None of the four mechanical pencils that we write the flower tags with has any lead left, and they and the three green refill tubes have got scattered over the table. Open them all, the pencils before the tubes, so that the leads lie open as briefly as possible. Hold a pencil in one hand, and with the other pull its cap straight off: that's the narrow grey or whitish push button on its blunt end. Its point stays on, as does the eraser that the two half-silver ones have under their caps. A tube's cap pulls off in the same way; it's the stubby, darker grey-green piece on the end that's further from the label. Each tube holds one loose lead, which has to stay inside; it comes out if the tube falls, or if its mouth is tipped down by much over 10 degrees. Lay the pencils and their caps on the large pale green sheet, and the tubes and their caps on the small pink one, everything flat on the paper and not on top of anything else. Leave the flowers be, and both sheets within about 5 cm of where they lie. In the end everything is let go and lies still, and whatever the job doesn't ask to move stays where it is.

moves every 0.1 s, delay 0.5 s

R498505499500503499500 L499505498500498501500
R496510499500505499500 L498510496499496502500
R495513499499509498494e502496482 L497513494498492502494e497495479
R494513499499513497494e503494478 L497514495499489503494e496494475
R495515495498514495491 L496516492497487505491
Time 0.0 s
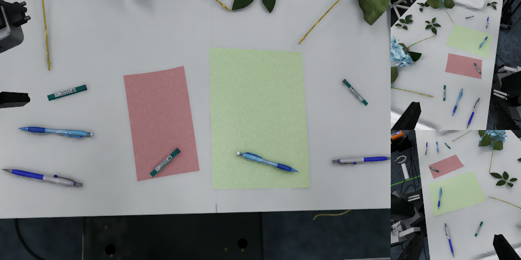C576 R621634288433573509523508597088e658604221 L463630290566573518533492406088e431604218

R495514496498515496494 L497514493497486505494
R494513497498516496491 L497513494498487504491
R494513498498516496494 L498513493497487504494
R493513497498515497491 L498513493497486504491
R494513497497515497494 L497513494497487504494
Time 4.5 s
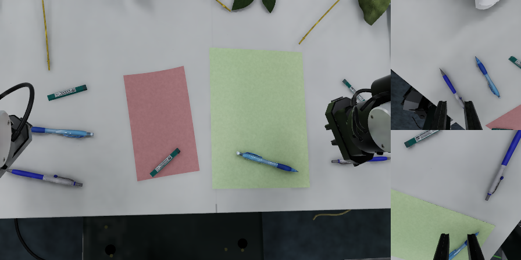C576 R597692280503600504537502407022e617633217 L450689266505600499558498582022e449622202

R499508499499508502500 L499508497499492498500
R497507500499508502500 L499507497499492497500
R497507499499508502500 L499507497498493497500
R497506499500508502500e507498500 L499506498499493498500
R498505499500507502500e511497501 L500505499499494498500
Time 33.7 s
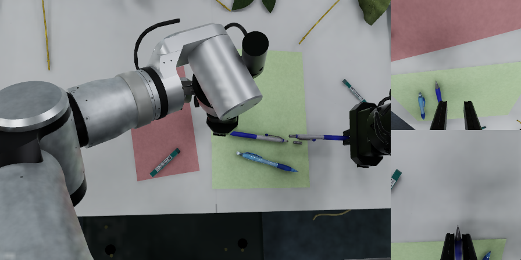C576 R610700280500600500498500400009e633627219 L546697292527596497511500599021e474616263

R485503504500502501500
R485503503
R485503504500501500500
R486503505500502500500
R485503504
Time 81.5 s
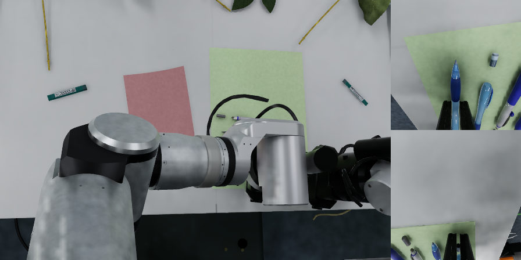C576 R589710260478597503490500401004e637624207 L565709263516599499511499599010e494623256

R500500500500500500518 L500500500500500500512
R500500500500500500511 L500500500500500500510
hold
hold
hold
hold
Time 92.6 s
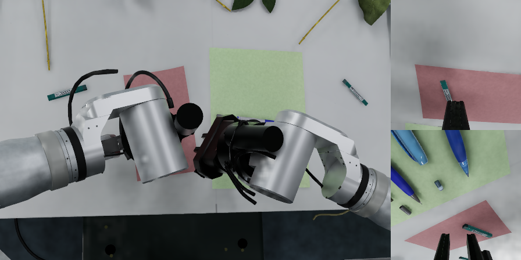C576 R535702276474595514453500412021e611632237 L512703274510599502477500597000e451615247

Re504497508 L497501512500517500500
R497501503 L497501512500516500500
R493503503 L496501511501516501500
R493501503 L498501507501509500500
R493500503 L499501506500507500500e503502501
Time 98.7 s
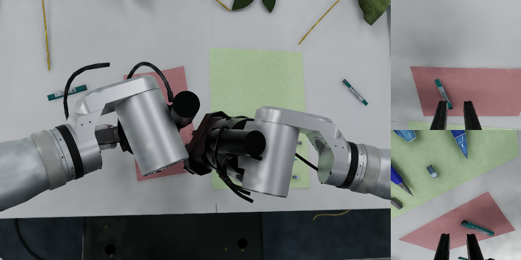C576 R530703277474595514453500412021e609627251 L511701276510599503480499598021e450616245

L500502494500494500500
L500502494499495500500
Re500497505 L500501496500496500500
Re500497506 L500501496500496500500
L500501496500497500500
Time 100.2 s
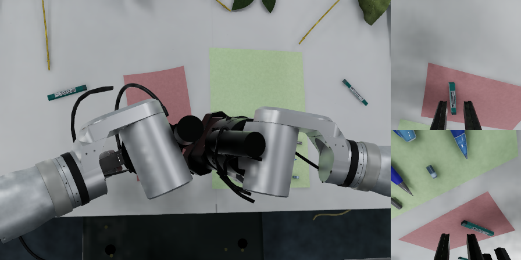C576 R530703277474595514453500412021e609626252 L512703271509599505457499590021e451621237

L499501498
hold
hold
hold
hold
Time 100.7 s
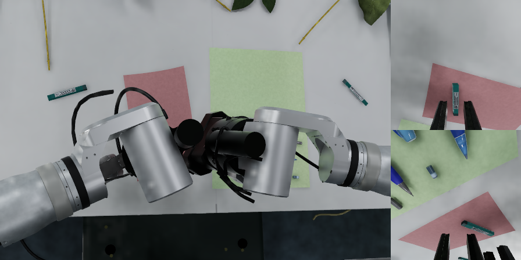C576 R530703277474595514453500412021e609626252 L512703269510599505455500589021e451621236

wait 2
L499503500
L499506501
L498509500
L500509499
L500510498
L501510499
L501509498
L501507498
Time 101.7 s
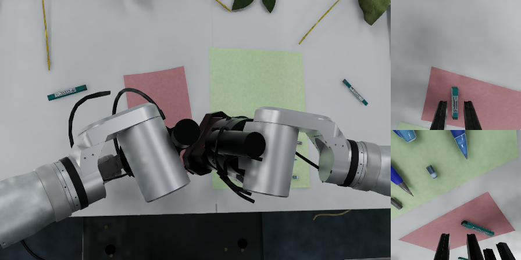C576 R530703277474595514453500412021e609626252 L511705269510599505454500589021e451621236

L501504498
L501503498
L502502498500500500479
L501501498500500500479
L501500498500500500491
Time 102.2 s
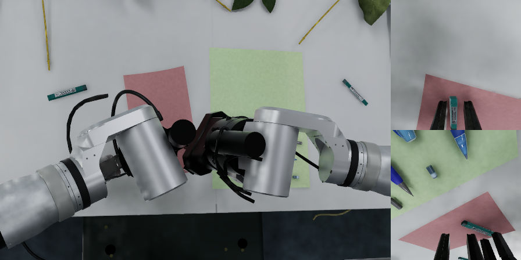C576 R530703277474595514453500412021e609626252 L511709270510599505454500589021e453622235

L501500498500500500492
L501500499500501500492
hold
L500493501
L500486502
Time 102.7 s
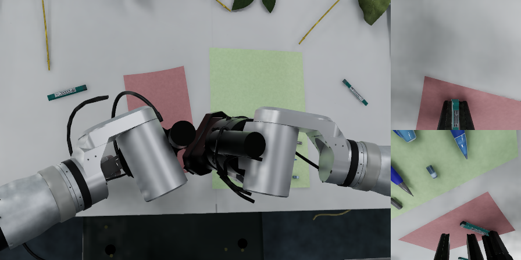C576 R530703277474595514453500412021e609626252 L511710270509599505454500589008e453623235

L500485509501503500492
L499488514501505500492
L499491514501510500492
L499492513501514500492e500496508
L499496509501508500492e501499503
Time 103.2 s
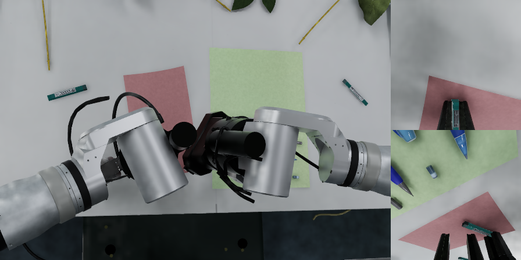C576 R530703277474595514453500412021e609626252 L511709269509599504455500589008e453622235

L499498506
L500499502
L501499502
L501499502
L500499502
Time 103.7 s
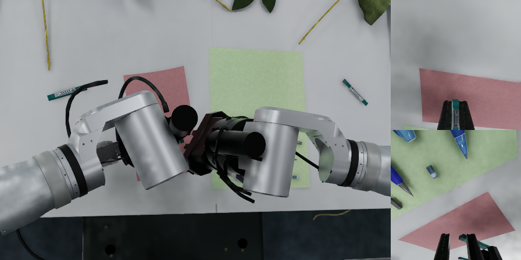C576 R530703277474595514453500412021e609626252 L511704273510599503469500595008e451620239

L500499502
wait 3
L500500504500503500492
L499500507500506500492
L498500510500510501492
L498501509500514501492
L499501510500517500492
L498501510500517500492
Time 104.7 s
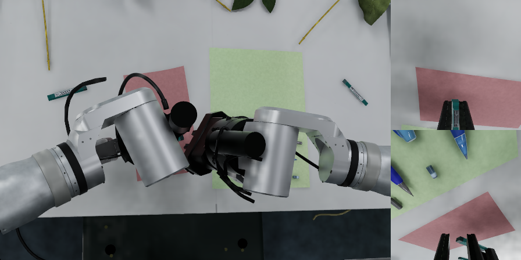C576 R530703277474595514453500412021e609626252 L511704274510599503470500595008e452620239

L498500510500517501492
L498500509500518501492
L498501510500518500492e504498508
L497501510500517500492e504498507
L499501509500516500492
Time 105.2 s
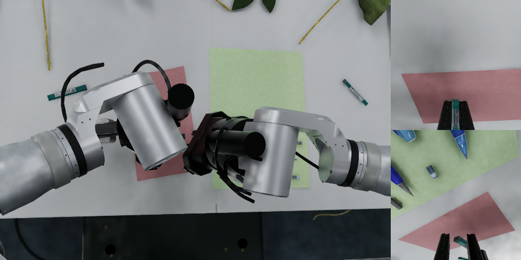C576 R530703277474595514453500412021e609626252 L511704278511599501493500600008e452618244

L500501509500516500492
L500501506500510501492
L500502505500507501492
L500503504500509500492
L500502505500508500492
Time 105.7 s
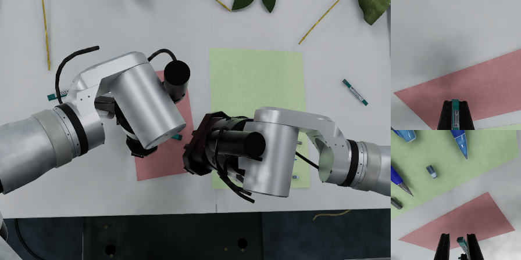C576 R530703277474595514453500412021e609626252 L510704282511599497526500597008e453616249

R498501501 L500502504500505500492
R496502502 L500503503
R495501502 L500503502
R495501501 L500502502500501500492
R495501501 L500502502
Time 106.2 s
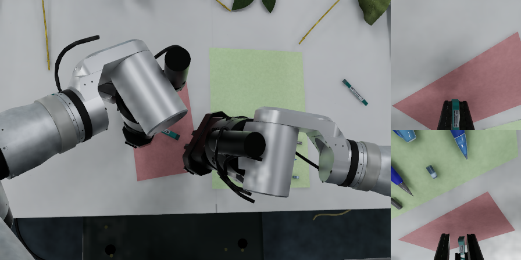C576 R530703277474595514453500412021e609626252 L509705286510599496544500590008e455614253

R495501501e496497506 L500502501500501501492
R496500501e497497506
R498500501 L500501501
R498501501 L499502501
R497501501 L500502501
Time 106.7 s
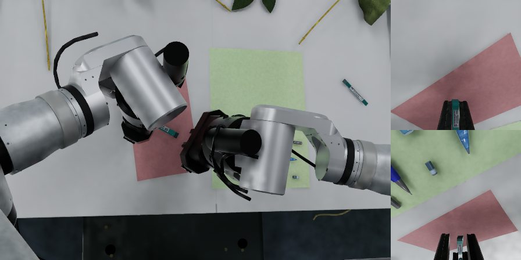C576 R529704278474596514453500412021e608626253 L509706287510599496547499588008e456614254

R496501501
R496501501 L501501501
R496501500 L500502501
R496500500 L500502501
R497500501 L500502501
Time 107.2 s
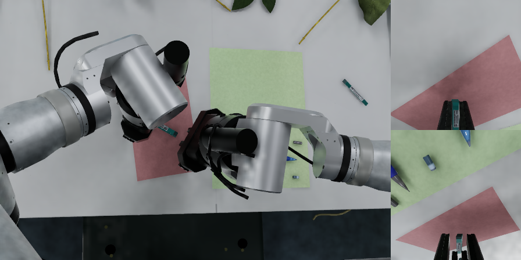C576 R528704279474596514453500412021e607625254 L509706288509600496547499588008e457614254

R497501501 L501501501
R496501501 L501501501
R496500501 L500501501
R497499500e498497505
Re499497505
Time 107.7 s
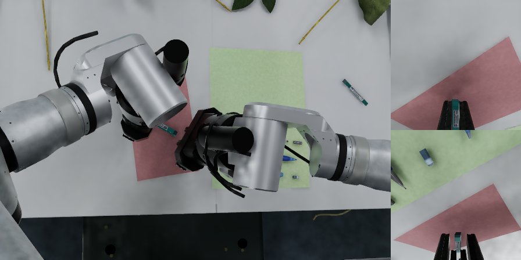C576 R527705279474596514453500412021e605625254 L509707288509600496547499588008e457615255

hold
hold
hold
R498505502
R497509504
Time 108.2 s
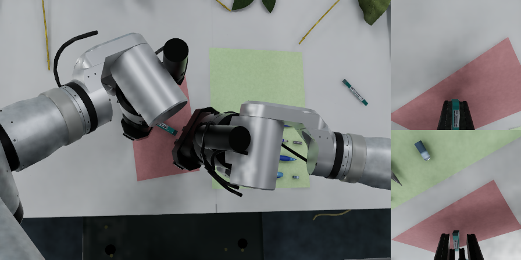C576 R526705279474595514453500412021e604625255 L509707289509600496547499588008e458615255

R498507503
R497506502
R496507502
R497505501
R497503500
R497504500
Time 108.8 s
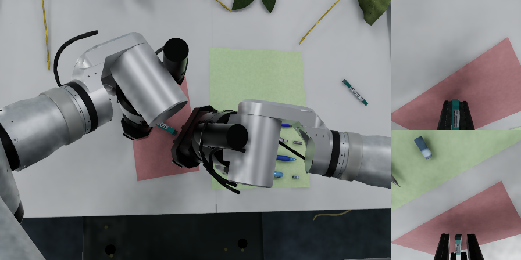C576 R526707281474595514453500412021e603625256 L509708289509600496547500588008e458615255

R498504500
R499502500
R499501499500499500486
R498500499500499500486e498497505
R499500500500499500493e498497505
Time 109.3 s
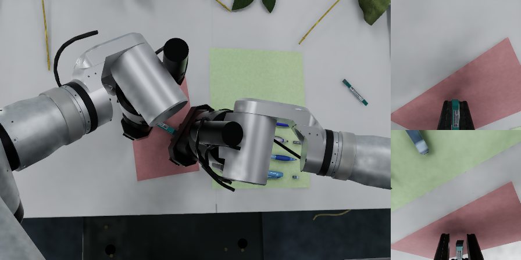C576 R525710281474595514453500412021e601625255 L509708289509600496547500588008e458615255

hold
hold
hold
R501500500
R502500499
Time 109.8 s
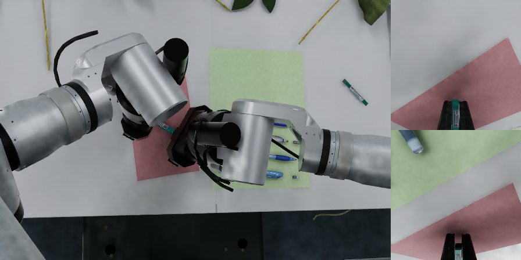C576 R524710281474596514453500412008e600624256 L509708289509600496547500588008e458615255

R504500498
R505500497
R504501498
R504501497
R506502497
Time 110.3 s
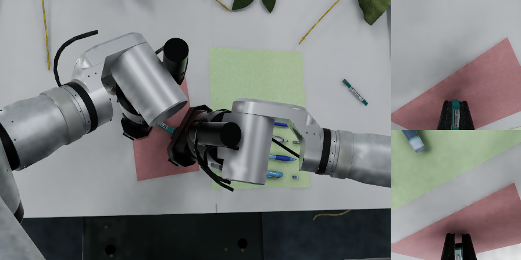C576 R524710281473595514454500411008e600624256 L509708289509600496547499588008e458615255

R507502496
R505502496
R504501496
R504501496e502497504
R505502497e502497504
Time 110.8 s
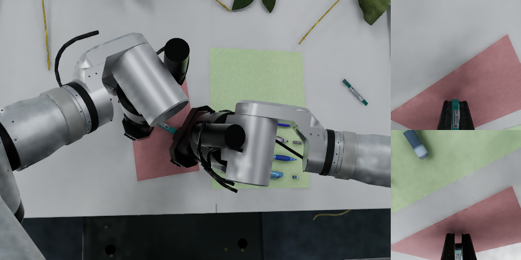C576 R525710281473595514454500411008e602624256 L509707289509599496547499588008e458615255

R503501498
R503501497
R502501497 L501501500
R502501498 L501502500
R501501498 L501503500
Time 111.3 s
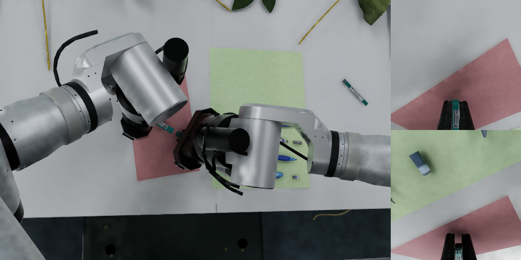C576 R527710280473595514453500412008e604624256 L509708289509600496547500588008e458615255

R501501498 L500503499
R501501498 L500503499
R501501498 L500503500
R501501499 L500503500
L500503500
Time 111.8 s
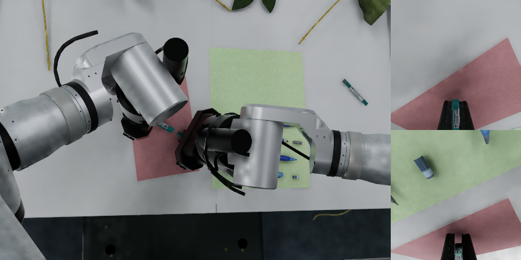C576 R528710280473595514454500411008e604624257 L509708289509600496547499588008e458615255

hold
hold
hold
hold
R501500500500500499514 L500500500500501500514
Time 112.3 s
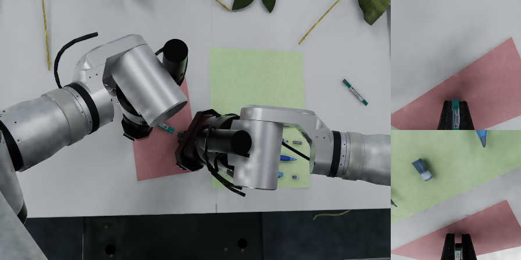C576 R528710279473595514454500411008e604624257 L509709289509599496547500588008e459615255

R500500500500500500514 L500500500500501500514
R499500500500500500509 L500500500500500500511
hold
hold
hold
hold
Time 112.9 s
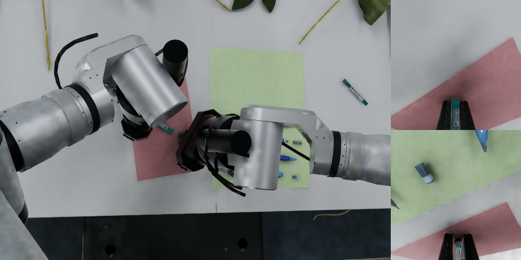C576 R528711279474596514454500411017e604624257 L509710289509600496548500588015e459615255

R499491500 L498491501
R499482501501501501500 L496482502
R500476510 L483476507500498500500
R503476517 L471474510500497499500
R503480516 L471480510501494500500
R502485512501500501500 L478486506501492501500
R502492510e505500499 L485491503500491500500
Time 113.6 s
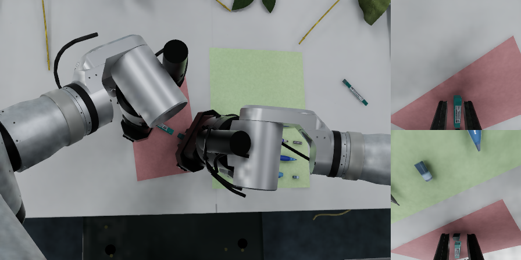C576 R528709279474596514454500411021e605623257 L509708288509599495548500588020e457614255

R502497511501500501500e503501498 L486492503500491500500
R502500509 L486494503500491500500
R501500509501501501500 L486495504500491500500
R502500508 L485496504500490500500e493500491
R502500505 L486497504500490500500e493501490
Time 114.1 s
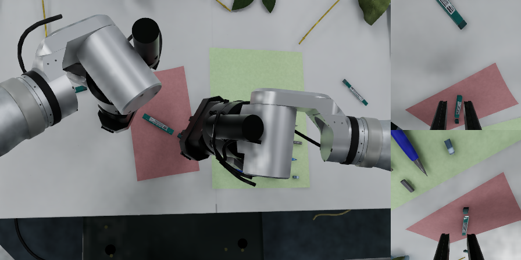C576 R528699284473595515453500412021e608620261 L498698291510599496539500592020e448608253

R501500503 L485499503500491500500
R501499502 L485500504500491500500
R500499502 L484501504500490500500
L485502504500490500500
L485503503500491500500
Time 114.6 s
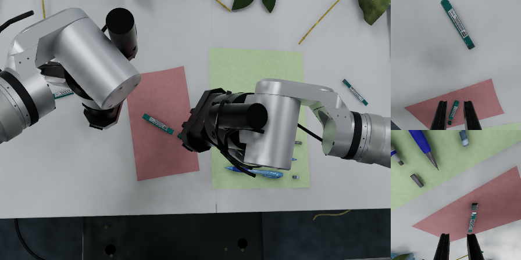C576 R529699287472595515452500412021e608620261 L491696293510599498523500597020e444607250

L485504503500491500500
L485505503500490501500
L485505504500490501500
L485505504500491500500
L486505503500491500500
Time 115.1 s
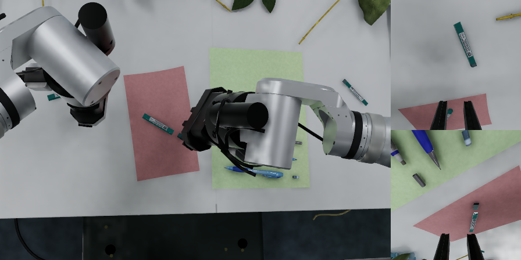C576 R529699288472595516452501412021e608620261 L485696294511599499507500600020e441606247

L490503502500494500500
L492503502500495500500
L490503503500494500500
L490503502500494500500
L492503502500494500500
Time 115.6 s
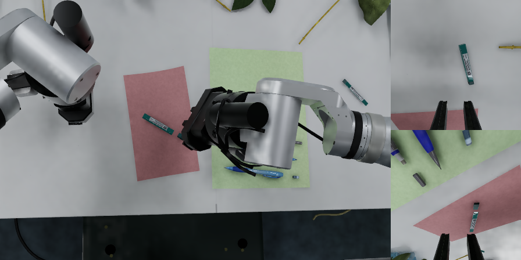C576 R529699288472595516452501412021e608620261 L478699296511599501491500600020e440606245

L492503502500494501500
L492503502500495500500
L494502502501496500500
L494502502500496500500
L494502502500497500500
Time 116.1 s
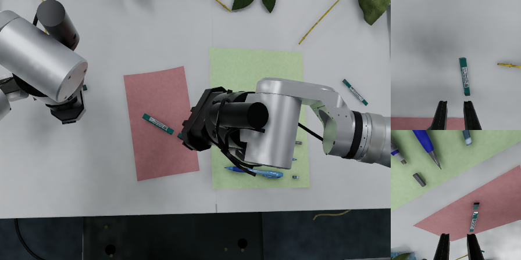C576 R529699288472595516452501412021e608620261 L474701296511599502481500598020e440606244

L495502502500497500500
L496501502500497500500
L496501501
L496501501500497500500e501504496
L497501501e501504496
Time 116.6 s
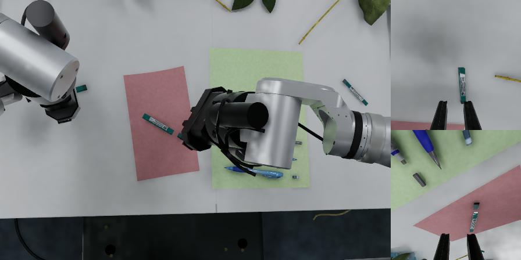C576 R529699288472595516452501412021e608620261 L470702297510599503473500596020e440607244

L498501500
L497501501
L497501501
L497501501501499500500
L498500501
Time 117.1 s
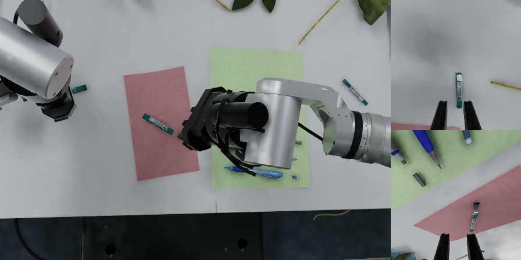C576 R529699288472595516452501412021e608620261 L469703298510599503469500595020e440607243

L497500501
L497500502500499500500
L496500502
L497500502
L498500503500499500500
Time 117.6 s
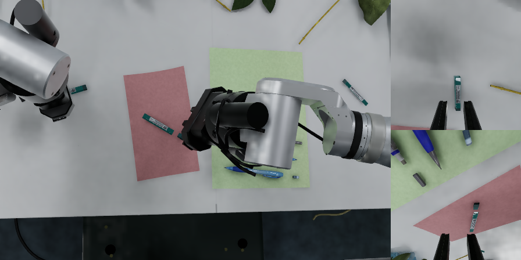C576 R529699288472595516452501412021e608620261 L468703298510599504468500595020e440608243

L498500502
L499499502
L500499502
L500499502
L500499502
